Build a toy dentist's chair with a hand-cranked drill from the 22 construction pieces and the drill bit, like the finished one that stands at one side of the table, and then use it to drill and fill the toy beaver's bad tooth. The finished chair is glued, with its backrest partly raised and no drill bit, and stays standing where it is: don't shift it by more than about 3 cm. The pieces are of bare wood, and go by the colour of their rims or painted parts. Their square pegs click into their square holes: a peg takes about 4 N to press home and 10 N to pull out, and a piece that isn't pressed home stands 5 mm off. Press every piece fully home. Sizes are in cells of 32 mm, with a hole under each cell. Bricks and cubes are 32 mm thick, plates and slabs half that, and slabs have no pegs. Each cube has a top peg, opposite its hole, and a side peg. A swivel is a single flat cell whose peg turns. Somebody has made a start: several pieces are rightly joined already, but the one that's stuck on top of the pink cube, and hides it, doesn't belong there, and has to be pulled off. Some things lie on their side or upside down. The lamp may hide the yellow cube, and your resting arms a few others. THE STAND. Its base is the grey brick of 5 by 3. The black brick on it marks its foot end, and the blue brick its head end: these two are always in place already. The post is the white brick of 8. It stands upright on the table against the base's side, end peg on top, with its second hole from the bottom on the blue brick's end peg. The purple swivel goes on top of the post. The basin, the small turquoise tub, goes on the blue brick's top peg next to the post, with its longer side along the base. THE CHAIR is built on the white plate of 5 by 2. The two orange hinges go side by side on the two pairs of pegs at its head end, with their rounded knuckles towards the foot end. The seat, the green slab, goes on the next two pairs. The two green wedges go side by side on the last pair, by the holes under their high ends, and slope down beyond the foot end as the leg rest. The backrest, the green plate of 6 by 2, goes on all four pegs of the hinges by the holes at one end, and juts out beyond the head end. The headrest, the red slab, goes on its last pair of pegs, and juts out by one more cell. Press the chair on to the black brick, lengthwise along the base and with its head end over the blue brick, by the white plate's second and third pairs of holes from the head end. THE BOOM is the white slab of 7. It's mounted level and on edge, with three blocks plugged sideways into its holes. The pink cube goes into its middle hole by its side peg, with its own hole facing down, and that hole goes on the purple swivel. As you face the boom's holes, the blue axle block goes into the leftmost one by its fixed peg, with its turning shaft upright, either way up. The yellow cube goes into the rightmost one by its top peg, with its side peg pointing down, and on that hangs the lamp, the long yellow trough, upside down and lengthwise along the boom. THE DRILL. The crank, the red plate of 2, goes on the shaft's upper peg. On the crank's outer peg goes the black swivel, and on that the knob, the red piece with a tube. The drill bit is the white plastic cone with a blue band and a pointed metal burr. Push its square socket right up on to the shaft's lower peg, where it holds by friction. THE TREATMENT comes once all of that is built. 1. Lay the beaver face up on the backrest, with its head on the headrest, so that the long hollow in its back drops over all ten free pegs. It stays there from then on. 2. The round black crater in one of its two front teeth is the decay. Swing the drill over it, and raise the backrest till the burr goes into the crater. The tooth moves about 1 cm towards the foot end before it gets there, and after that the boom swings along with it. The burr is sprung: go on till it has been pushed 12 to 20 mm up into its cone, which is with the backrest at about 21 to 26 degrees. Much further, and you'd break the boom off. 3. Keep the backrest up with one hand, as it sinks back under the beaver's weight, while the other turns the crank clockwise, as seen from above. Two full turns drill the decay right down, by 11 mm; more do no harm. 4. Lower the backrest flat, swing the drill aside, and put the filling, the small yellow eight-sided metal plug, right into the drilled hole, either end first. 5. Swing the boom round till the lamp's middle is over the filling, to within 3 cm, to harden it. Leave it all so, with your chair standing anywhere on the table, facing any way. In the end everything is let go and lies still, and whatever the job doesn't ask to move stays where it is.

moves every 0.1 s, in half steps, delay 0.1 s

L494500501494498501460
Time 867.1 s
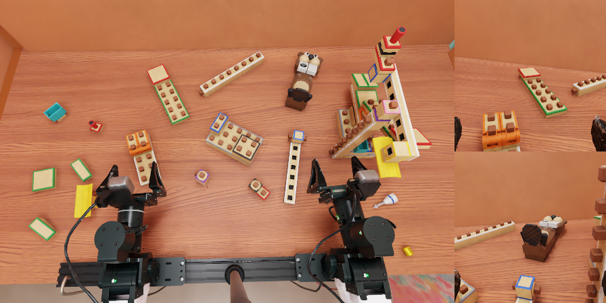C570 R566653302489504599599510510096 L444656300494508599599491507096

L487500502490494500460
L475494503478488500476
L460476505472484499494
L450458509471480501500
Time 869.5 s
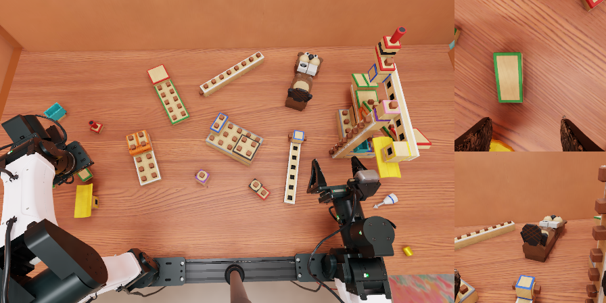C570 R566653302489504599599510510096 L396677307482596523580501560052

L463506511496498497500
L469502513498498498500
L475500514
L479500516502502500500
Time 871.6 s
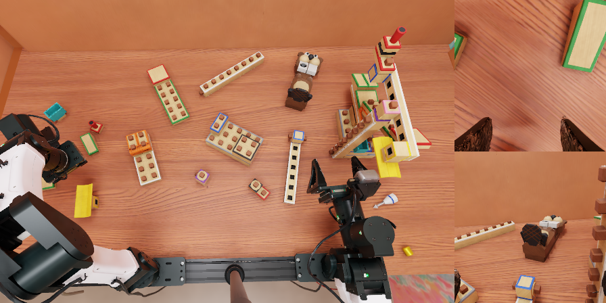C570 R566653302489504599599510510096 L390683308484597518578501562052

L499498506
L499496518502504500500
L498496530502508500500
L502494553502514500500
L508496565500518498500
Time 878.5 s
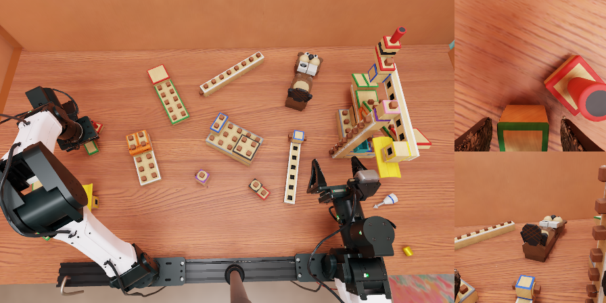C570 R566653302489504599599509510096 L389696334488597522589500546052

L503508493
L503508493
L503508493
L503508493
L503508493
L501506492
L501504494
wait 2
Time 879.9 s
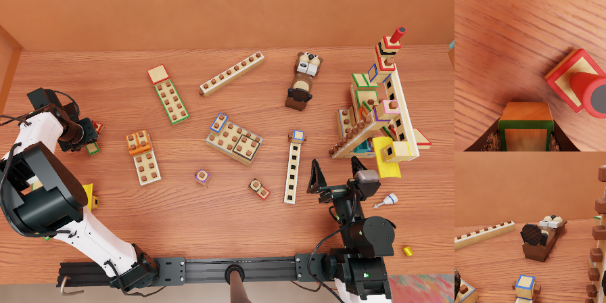C570 R566653302489504599599509510096 L389697333489597521588500547031

L498498500500500500470
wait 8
L497480504504500503490
L494462509505500505490
L501446504505500505490
L507428503507500505490
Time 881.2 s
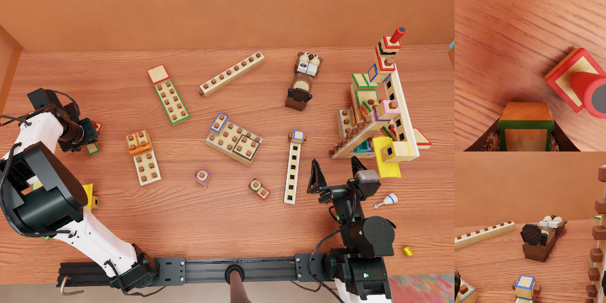C570 R566653302489504599599509510096 L390697333489597521588500547031

L530410491511502506490
L547396486515504509490
L563404469513504508490
L567428460509502506490
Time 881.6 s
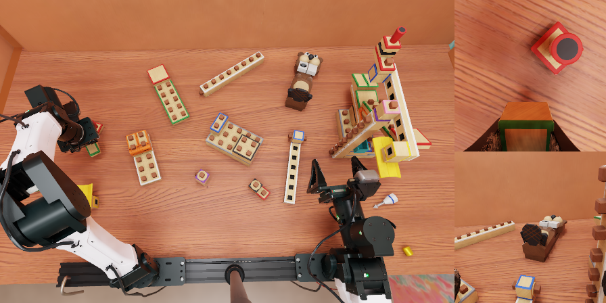C570 R566653302489504599599509510096 L395688329489597521589500545031

L561450455506502503490
L565464455
L571466460506502503490
L572468465505504505490
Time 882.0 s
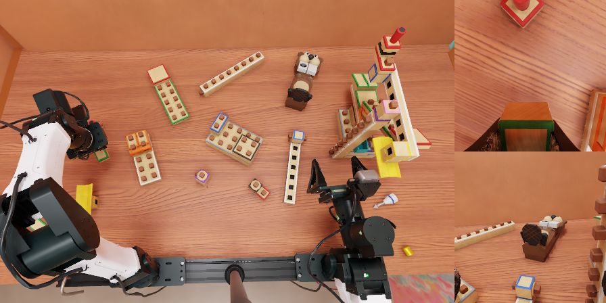C570 R566653302489504599599509510096 L407682322491597523590499543031

L573474471505504505490
L574482473503504505490
L574486475504504503490
L575490471504502503490
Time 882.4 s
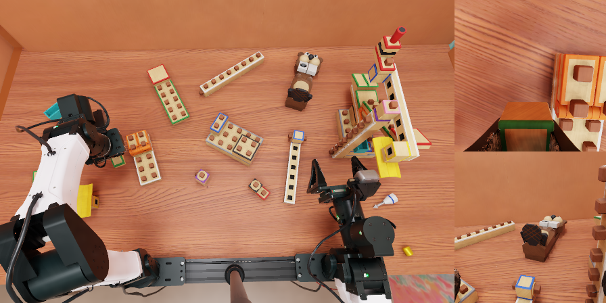C570 R566653302489504599599509510096 L421680318492597524593498538031

L573490467505502505490
L567490470505502505490
L559494468505502505490
L549500466503500505490
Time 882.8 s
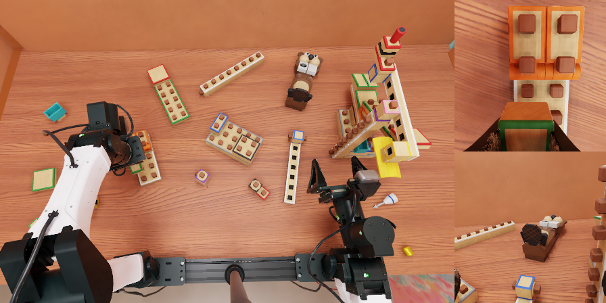C570 R566653302489504599599509510096 L434681313494597524594498533031

L543502467504500503490
L531502473504500503490
L522500478505500505490
L518500481505498505490
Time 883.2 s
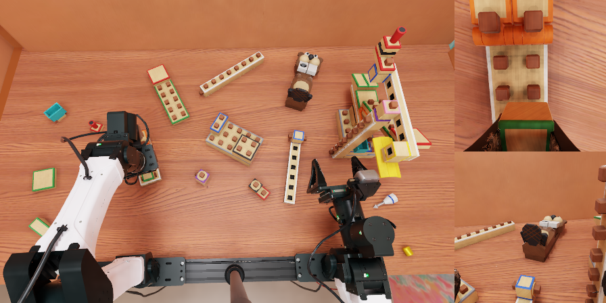C570 R566653302489504599599509510096 L442683308495597522595498530031

L513498486505498505490
L507500493507498503490
L503504496507498503490
L501506496505498505490
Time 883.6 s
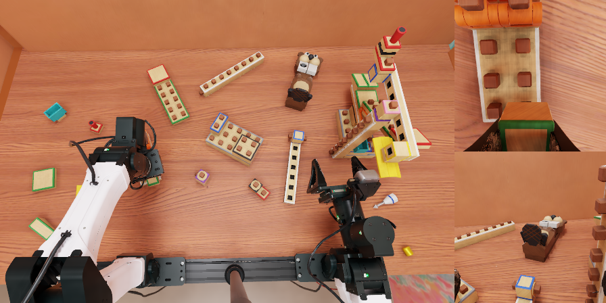C570 R566653302489504599599509510096 L445684305495598522595498530031

L501504496505500505490
L498504498505500505490
L496504499505498505490
L496502499505498505490
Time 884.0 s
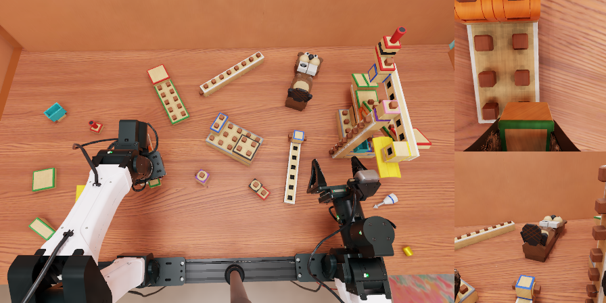C570 R566653302489504599599509510096 L445686305495597522595498530031

L496498499505500505490
L496498499505500505490
L496496501506500503490
L496496501505500505490
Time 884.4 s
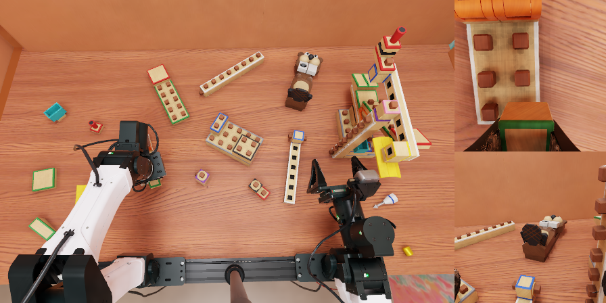C570 R566653302489504599599509510096 L445687305495597522595498530031

L496494501505500505490
L496494501505500505490
L496496501506500503490
L496494501506500503490
L496494501505500505490
L496494499506500503490
L496496499
L496494499506500503490
L496494501506500503490
L496494501506500503490
L496494501506500503490
L496492501506500503490
L496492501506500503490
L498492502506500503490
L496494501506500503490
L496492501506500503490
L496492501506500503490
L496494501506500503490
L496492501506500503490
L496492501506500503490
L496498501506498503490
L496504499
L496504499
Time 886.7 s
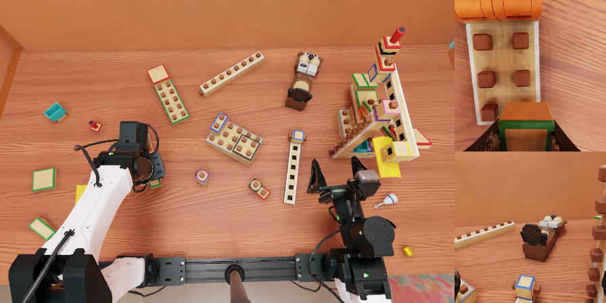C570 R566653302489504599599509510096 L445687305495597522595498530031

L496508497
L494510497504498501490
L495508495
L496506497
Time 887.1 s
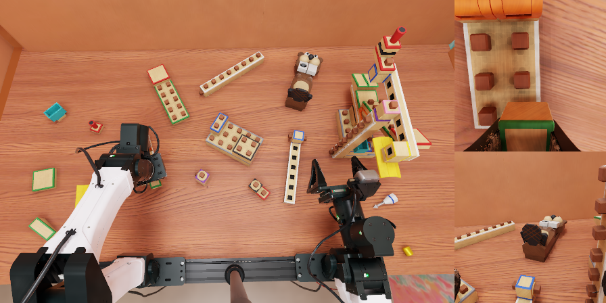C570 R566653302489504599599509510096 L445689304495597523595498530031

L498500500
hold
L496500499
L496500499
L496500499
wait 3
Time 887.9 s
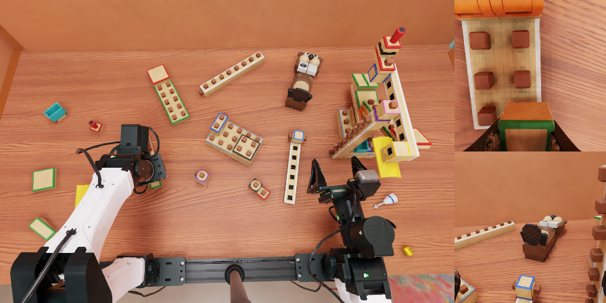C570 R566653302489504599599509510096 L445689304495597523595498530031

hold
hold
L498496502
L498496502
L496500499502496500490
